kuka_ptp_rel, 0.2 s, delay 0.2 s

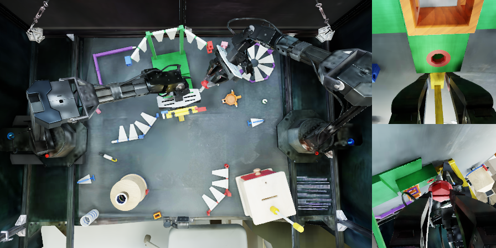R joints -53 21 17 55 69 93, 201 -94 98, -51 56 -65, -85 -28 44, 23. L joints 21 35 -7 -16 65 -75, 100 8 19, -27 -4 -96, 19 -98 -1, 20. Camera -20 6 857, 9 -2 -100, -1 -100 2

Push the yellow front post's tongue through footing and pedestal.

R: GRIP(0.0)
L: PTP_REL {A1 -0.24, A2 -0.20, A3 0.17, A4 0.37, A5 0.30, A6 0.33}
L: GRIP(0.0)
